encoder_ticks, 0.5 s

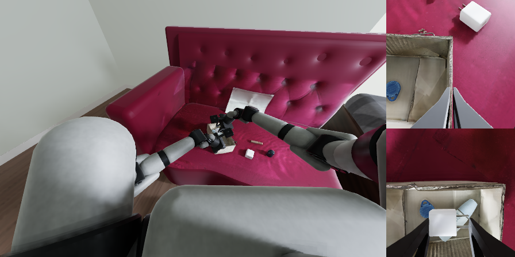R joints -34 32 -41 -85 -21 11 -63, 580 -94 98, 13 38 -92, 96 18 21, 43. L joints -16 23 -50 -106 1 41 -32, 455 -112 76, 17 -69 -71, -97 -24 0, 3. Torso joints 360. Base. Camera 65 62 634, 69 1 -72, 2 -100 0
1659,2413,1578,1083,1808,2168,1331,43,1871,2305,1480,843,2054,2513,1679,3,360,0,0,2048

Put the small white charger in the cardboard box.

1686,2361,1579,1164,1759,2130,1359,0,1872,2307,1479,843,2055,2516,1679,0,360,0,0,2048
